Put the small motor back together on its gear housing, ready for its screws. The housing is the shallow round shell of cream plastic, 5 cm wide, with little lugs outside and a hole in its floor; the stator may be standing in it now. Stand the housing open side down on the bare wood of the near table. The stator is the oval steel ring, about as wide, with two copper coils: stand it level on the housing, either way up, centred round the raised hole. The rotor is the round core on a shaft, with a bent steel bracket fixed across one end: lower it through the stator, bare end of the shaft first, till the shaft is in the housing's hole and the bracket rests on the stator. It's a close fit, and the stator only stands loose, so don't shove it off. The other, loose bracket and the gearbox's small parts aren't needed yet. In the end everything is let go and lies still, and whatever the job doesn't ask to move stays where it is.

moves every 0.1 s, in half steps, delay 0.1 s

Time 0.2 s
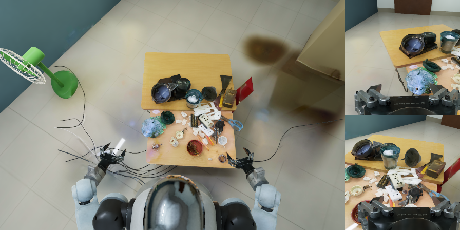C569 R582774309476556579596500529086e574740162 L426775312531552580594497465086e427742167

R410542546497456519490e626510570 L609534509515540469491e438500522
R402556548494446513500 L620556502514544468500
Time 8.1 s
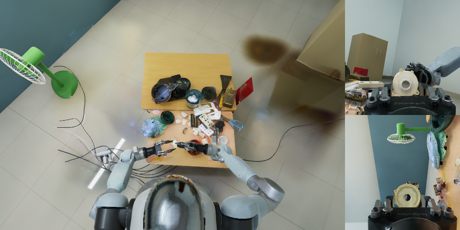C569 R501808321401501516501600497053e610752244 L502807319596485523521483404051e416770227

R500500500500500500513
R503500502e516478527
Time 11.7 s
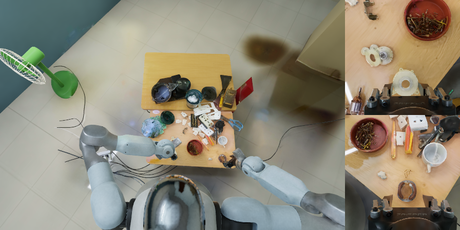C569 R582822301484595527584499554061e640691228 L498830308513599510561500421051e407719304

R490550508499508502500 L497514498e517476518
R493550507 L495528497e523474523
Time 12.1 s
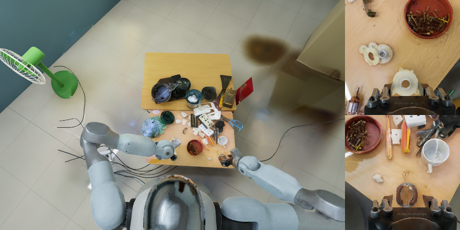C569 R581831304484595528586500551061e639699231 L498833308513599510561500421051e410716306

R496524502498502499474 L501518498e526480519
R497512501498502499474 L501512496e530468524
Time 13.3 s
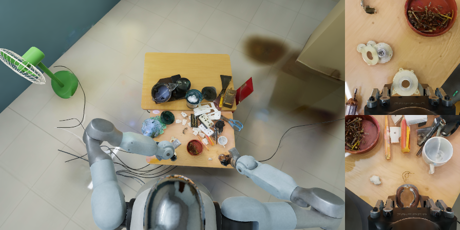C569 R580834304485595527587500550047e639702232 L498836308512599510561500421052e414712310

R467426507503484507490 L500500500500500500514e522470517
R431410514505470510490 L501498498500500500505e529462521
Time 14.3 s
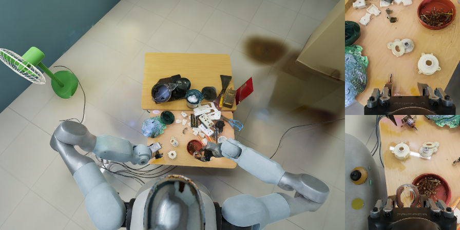C569 R533816306456590503517505598047e633715249 L477822314530591529549512414049e390692297

R385514515508436495490e422566619 L427484502516512487500e424472412
R386522517509436494490e406558622 L448490502511506490500e448486433
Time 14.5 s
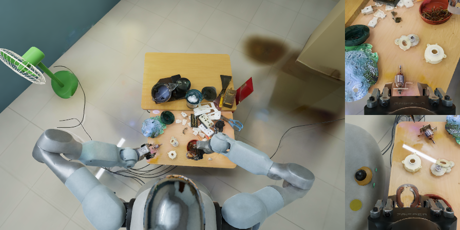C569 R521817306458590495493503600047e626722261 L467820315537586535544517412049e380688288

R391528513508442491490 L479496499503504492500
R402530515509446487490 L493500496
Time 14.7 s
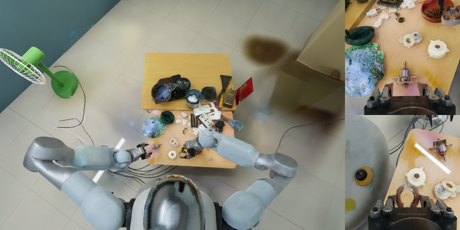C569 R509820307462592488471500596047e616727274 L463820315540584537543519411049e375688281

R427524512508460488490 L506496499
R452516512507474493490 L505498496
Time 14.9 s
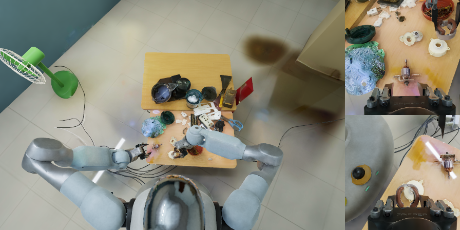C569 R499823307469594485454499589047e606730284 L462820316540584537542519411049e374687280

R481508507502488497490e472510517 L505498496
R492500502e490510501 L505498496
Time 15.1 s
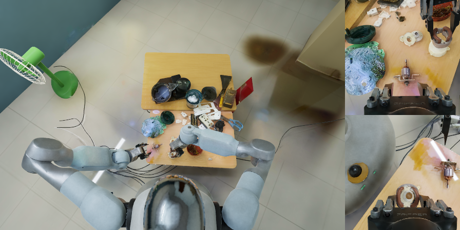C569 R496825308472595484447499585047e600730288 L462819316541584537542519411049e374687280

R498498503 L502500497
R497498501
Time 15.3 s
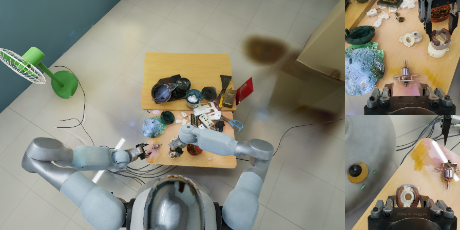C569 R495825308473595483447499585047e599731289 L462819315541583537542518411049e375687281

R496496502
R496496502
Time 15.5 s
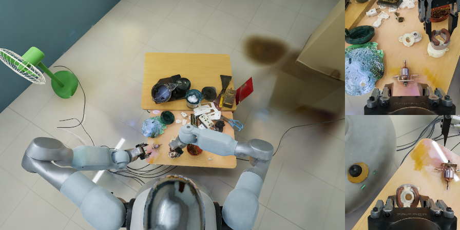C569 R495825308472595483447499585047e599731288 L462819315541583536542518411049e375687281

hold
hold
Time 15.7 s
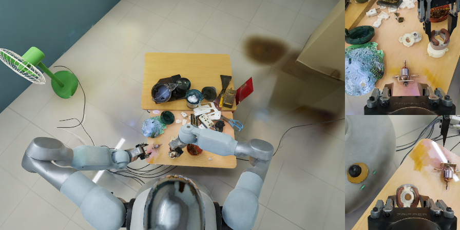C569 R495825308472595484447499585047e599731288 L463819315542583536542518411049e375687281

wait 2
L505524503
L509548508
R499510502 L510564511501500498500
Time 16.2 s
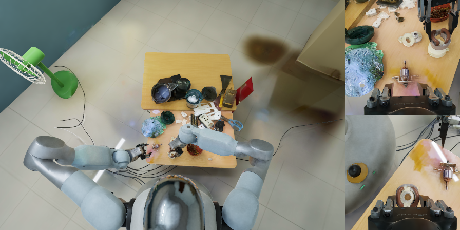C569 R495825308472595484447499585047e599731288 L463822316542583536542518411049e376689283

R498520503501500498490 L510564514e521554523
R499524502 L511556512e518548516
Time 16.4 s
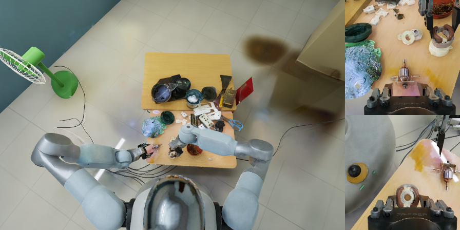C569 R495826308472595484447499584047e599732288 L465828317543583537542518411049e379693287

R501522498 L513542513
R503516499 L511524509500500500477
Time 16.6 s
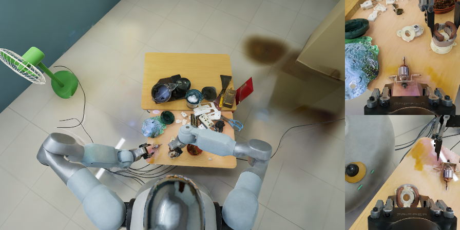C569 R495828308472595484447499585047e598732288 L466833318543583537542518411049e381698289

R502512501 L504510505500500500477
R500506500 L502504501500500500484
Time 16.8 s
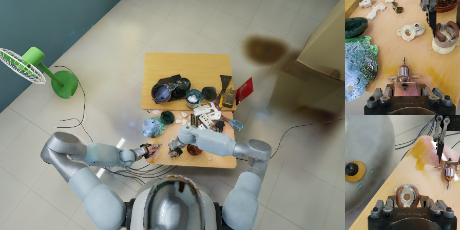C569 R495829309473595484447499585047e598733288 L467835319543583537542518411041e382699290

R501504498 L500502500500500500489
L498502499500500500489
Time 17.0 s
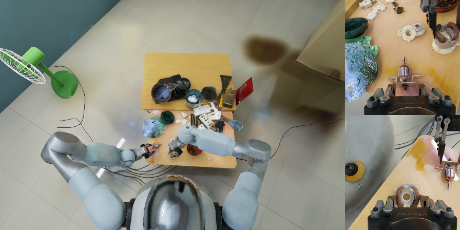C569 R495829309473595484447499585047e598733288 L467835320543583537542518411038e383699290

L499502497500500500489
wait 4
R500500500500500500516 L498478499
R500500500500500500516 L498454499
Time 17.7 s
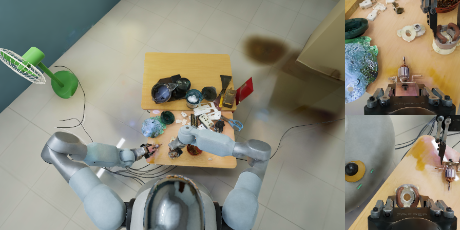C569 R495829308473595484447499585047e598733288 L467835319542583537542518411038e382699290

R500500500500500500513 L511424502511512502490
R500500500500500500505 L521410501522524507490
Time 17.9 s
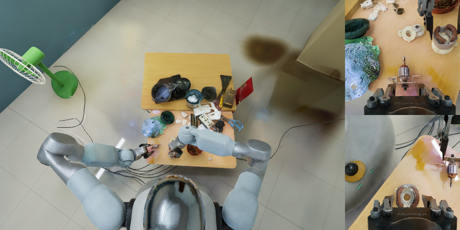C569 R495829308473595484447499585059e598733288 L466830319542583537540519411038e380696288

R505480503 L527436496530536512490e489478488
R512460508 L532466495537544517490e504500505
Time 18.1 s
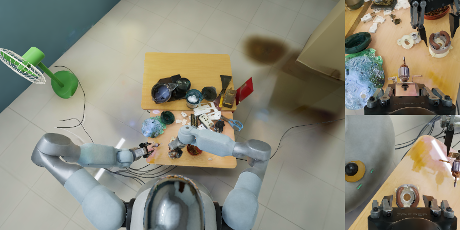C569 R495829308473595484446499584061e598733288 L467823319543581540529529409038e379692286

R521448504502518508500 L530484491537544520490
R525450498502536518500 L530486486537546520490
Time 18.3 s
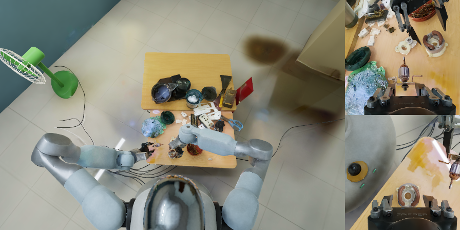C569 R496825309471595485449498586062e601731287 L470820319543579544512544411038e379692287

R533468476499546523500 L530484486537548520490
R525480469500550526500 L527484489537548520490
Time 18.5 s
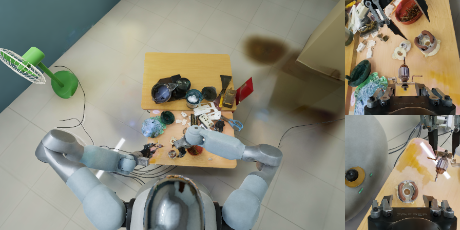C569 R499820309463592491463494593062e609731279 L472819318545576547493556417038e383692291

R526486464499552528500e573518359 L530484491538548518490e533500534
R524484463499554528500e563508357 L527486491538548518490e537500534
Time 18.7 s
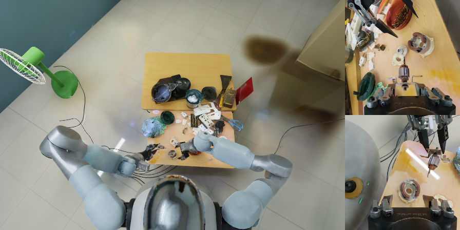C569 R502818307453588499481491598062e617732267 L475818317549572550475566429038e387692295

R525484466499554528500 L525488490539546521490
R526486464499552528500 L522488493539546521490
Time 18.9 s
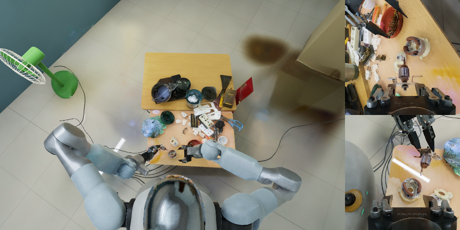C569 R505817305445583510503490599062e623733252 L478817316552568551459572445038e391692299

R527486465500552526500 L526484493539548521490
R529488464500554526500 L524486496541548522490
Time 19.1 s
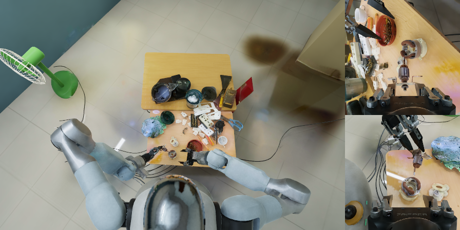C569 R508815303440577521523491597062e628730241 L480816315556565551445575464038e395692302

R525488466500548526500 L525486495540548519490
R525492466499544523500 L517486504543544521490e405538414
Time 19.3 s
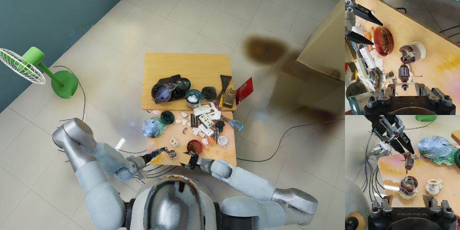C569 R511813301438570534542494590062e631726231 L483814313561563548435575484039e394693301

R520494477499532516500 L521482504550550523490e449522450
R511496479498520511500 L523480505550552523490e484502485
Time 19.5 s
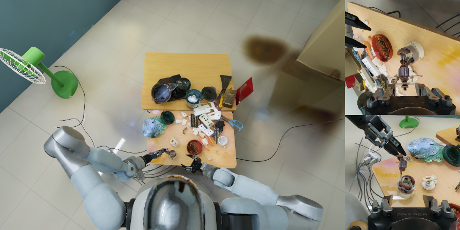C569 R513812298438566543555497583062e632723226 L485813313564561547429570506039e387696295

R506496494499510504500 L522486503543548521490
R502498497 L524486499539546521490
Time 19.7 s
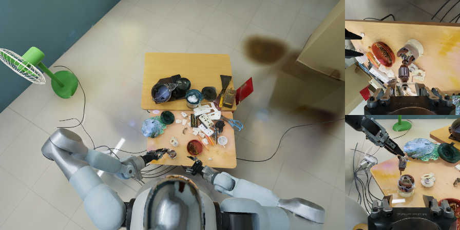C569 R514812297439564547560499580062e633722224 L487812312568558545427561531038e386696294

L524484496541548522490e520478520
L523484498541546522490e511480512
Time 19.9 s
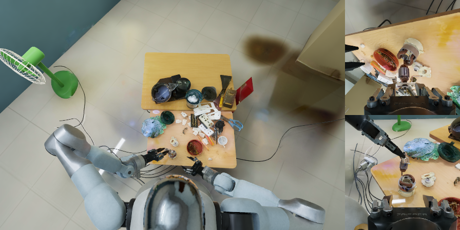C569 R514812297439564547561500579062e633722224 L490811312571557541430549552038e389694297

L522486500539544521490
L525484498540548519490
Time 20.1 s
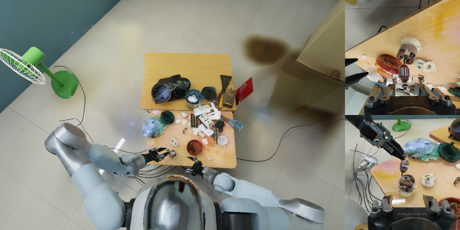C569 R514812297439564547561500579062e633722224 L492810311573557537437535569038e391692299

L521486497537546520490e504480505
L517490499536540519490e486488488
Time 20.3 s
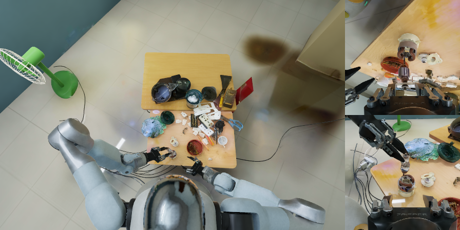C569 R514812297439564547561500579062e633722224 L495808310575558532449520584038e393689301

L514486507527526510490
L515488503517520507490
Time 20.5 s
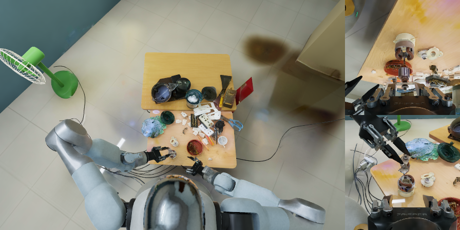C569 R514812297439564547561500579062e633722224 L496808310576559529459507591038e392688300

L508492503508510505490e493496493
L502496504e486502488
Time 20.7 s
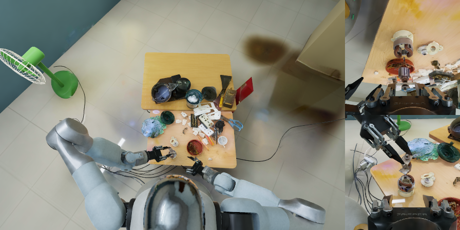C569 R514812297439564547561500579062e633722224 L497807310576559528465502594038e393688301

L504494501
L507494497
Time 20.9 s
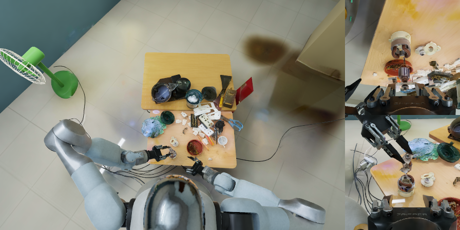C569 R514812297439564547561500579062e633722224 L497807310575560528465501594038e391688300

L506494499
L506494499
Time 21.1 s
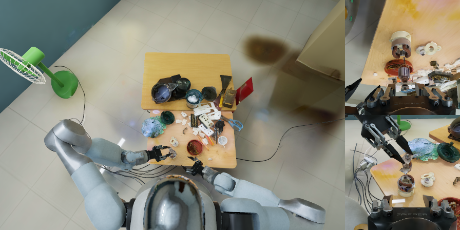C569 R514812297439564547561500579062e633722224 L497807310575560528465501594038e391688300

L503496499
hold
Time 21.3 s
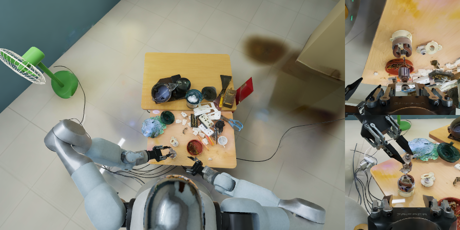C569 R514812297439564547561500579062e633722224 L497807310575560528465501594038e391688300

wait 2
L499520497501500498490
L499542494502500497490
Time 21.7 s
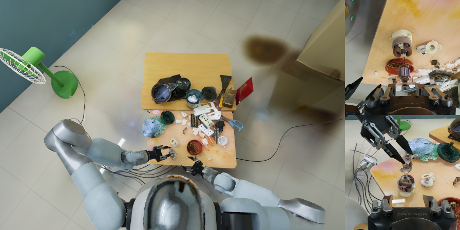C569 R514812297439564547561500579062e633722224 L498807310576559528465501594038e392689300

L494556494e490560489
L496552499e485558483
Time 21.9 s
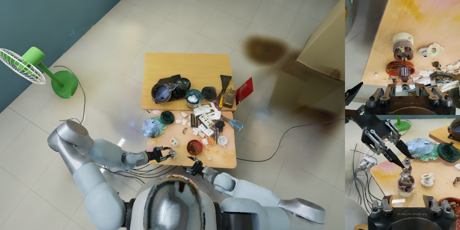C569 R514812297439564547561500579062e633722224 L498811309577558528466500594038e392693300

L497530505
L498512503
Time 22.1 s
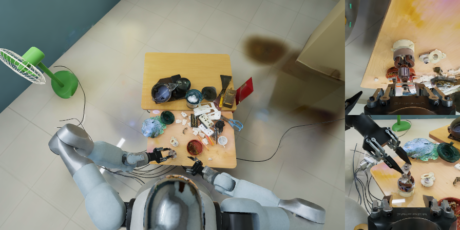C569 R514812297439564547561500579062e633722224 L497815309577558528465501594038e390697298

L499504502
L498504499
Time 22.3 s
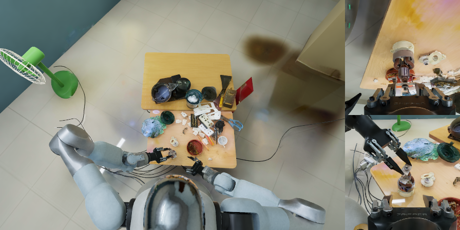C569 R514812297439564547561500579062e633722224 L497816309576558528465501594038e390698298

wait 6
L500504500
L500510500
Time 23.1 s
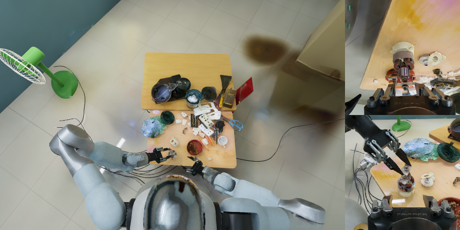C569 R514812297439564547561500579062e633722224 L497816309576558528465500594038e391699298

L500512500
L502510501e485518483
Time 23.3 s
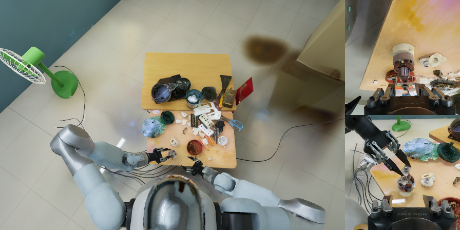C569 R514812297439564547561500579062e633722224 L497818309576558528465501594038e391699298

L502508501e480520480
L499510502
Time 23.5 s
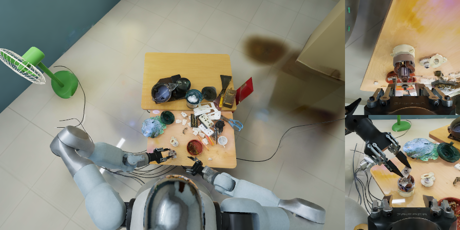C569 R514812297439564547561500579062e633722224 L497818309576558528465500594038e390701297

L500510500
L500510500
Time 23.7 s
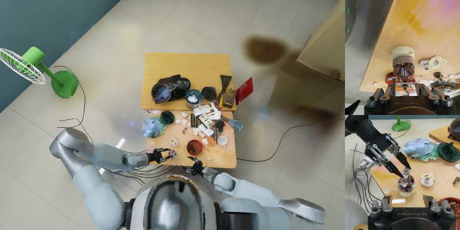C569 R514812297439564547561500579062e633722224 L497820309576558528465500594038e389702296

L502504501e492510490
Le490506489
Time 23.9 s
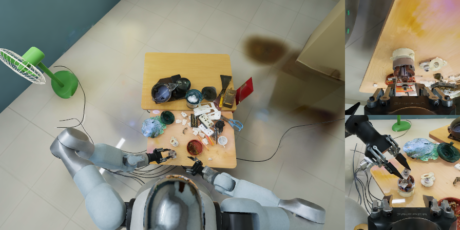C569 R514812297439564547561500579062e633722224 L497820309576558528465500594038e389703295

hold
hold
